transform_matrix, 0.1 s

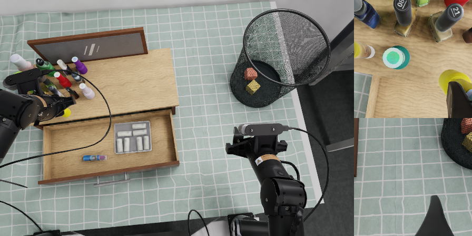R 254 -305 215, 71 -3 -71, -3 -100 0, 54. L 365 196 206, 34 8 -94, 21 -98 0, 16. Camera 124 -103 842, 28 -3 -96, -9 -100 1
right matrix: 0.706 -0.034 0.707 0.254 -0.023 -0.999 -0.026 -0.305 0.708 0.002 -0.707 0.215; gripper: 0.054
left matrix: 0.916 0.210 0.343 0.365 0.195 -0.978 0.076 0.196 0.351 -0.003 -0.936 0.206; gripper: 0.016

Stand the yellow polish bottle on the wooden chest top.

right matrix: 0.706 -0.035 0.707 0.254 -0.023 -0.999 -0.026 -0.305 0.708 0.001 -0.707 0.215; gripper: 0.055
left matrix: 0.919 0.197 0.343 0.380 0.186 -0.980 0.065 0.221 0.349 0.004 -0.937 0.204; gripper: 0.000
